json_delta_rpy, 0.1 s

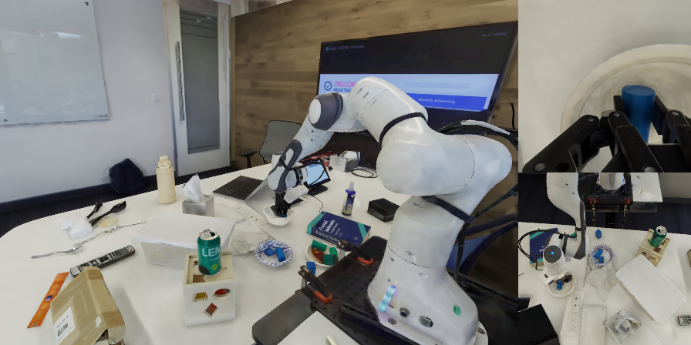R 626 -288 26, 0 -15 -99, -1 99 -15, 29. Camera -100 559 650, 69 -64 -34, -67 -74 4

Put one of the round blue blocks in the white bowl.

{"arm": {"rotation": {"roll": -0.2, "pitch": 0.0, "yaw": 0.2}, "grip": 0.48}}
